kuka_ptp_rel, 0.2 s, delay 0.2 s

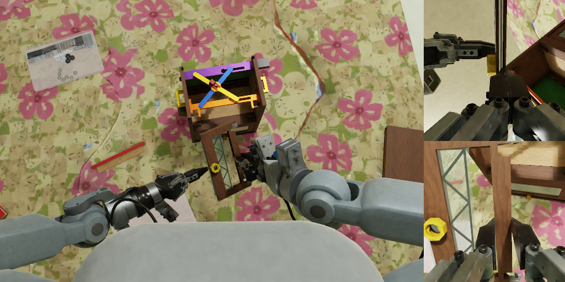R joints -24 27 -63 127 83 -11 36, 308 -63 250, 43 45 -78, 44 -86 -26, 17. L joints 41 -26 60 -107 90 20 -19, 274 18 265, 44 -86 -26, 42 45 -79, 0. Camera 97 6 1200, 26 0 -97, -2 -100 0

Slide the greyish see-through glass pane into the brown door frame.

R: PTP_REL {A1 0.01, A2 -0.05, A3 -0.02, A4 0.11, A5 -0.01, A6 0.02, A7 0.06}
R: GRIP(0.0)
L: PTP_REL {A1 0.40, A2 1.72, A3 0.13, A4 -0.59, A5 -0.09, A6 0.35, A7 -1.23}
